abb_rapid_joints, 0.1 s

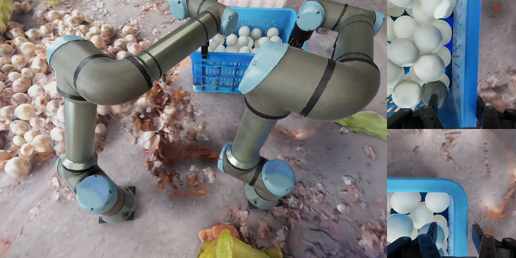R joints 56 -85 96 -101 -90 -114, 504 -485 256, 0 0 -100, -99 17 1, 53. L joints 43 -59 61 -92 -90 -127, 580 -119 257, -1 0 -100, -99 17 1, 54. Camera -184 -12 923, 49 -3 -87, -9 -100 -2
T_ROB_R: MoveAbsJ [55.7,-85.5,95.6,-100.5,-89.7,-113.9], vmax, fine, tool0;
T_ROB_R: g_MoveTo 52.9;
T_ROB_L: MoveAbsJ [43.2,-59.4,61.0,-91.8,-90.2,-126.6], vmax, fine, tool0;
T_ROB_L: g_MoveTo 53.6;

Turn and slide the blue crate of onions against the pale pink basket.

T_ROB_R: MoveAbsJ [56.4,-85.4,95.5,-100.5,-89.7,-113.2], vmax, fine, tool0;
T_ROB_R: g_MoveTo 52.8;
T_ROB_L: MoveAbsJ [43.8,-58.6,59.6,-91.4,-89.9,-126.2], vmax, fine, tool0;
T_ROB_L: g_MoveTo 52.2;
